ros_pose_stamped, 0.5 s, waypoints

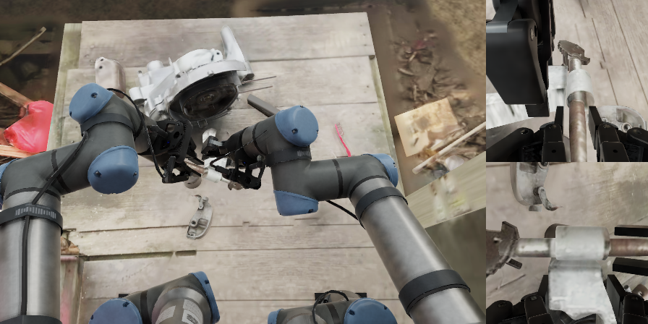R 381 70 179, 10 56 -82, 14 81 57, 54. L 351 112 200, -8 -51 -86, -98 18 -1, 25. Camera 72 1 979, 35 0 -94, 0 -100 0
right_pose: {position: {x: 0.3811, y: 0.0699, z: 0.1787}, orientation: {x: 0.083, y: 0.951, z: 0.296, w: 0.025}}
right_gripper: {position: 0.0538}
left_pose: {position: {x: 0.3509, y: 0.1121, z: 0.2004}, orientation: {x: 0.616, y: -0.742, z: 0.175, w: 0.200}}
left_gripper: {position: 0.0253}

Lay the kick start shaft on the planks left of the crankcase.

right_pose: {position: {x: 0.3813, y: 0.0697, z: 0.1791}, orientation: {x: 0.084, y: 0.951, z: 0.297, w: 0.025}}
right_gripper: {position: 0.0140}
left_pose: {position: {x: 0.3500, y: 0.1107, z: 0.1983}, orientation: {x: 0.615, y: -0.742, z: 0.175, w: 0.201}}
left_gripper: {position: 0.0001}
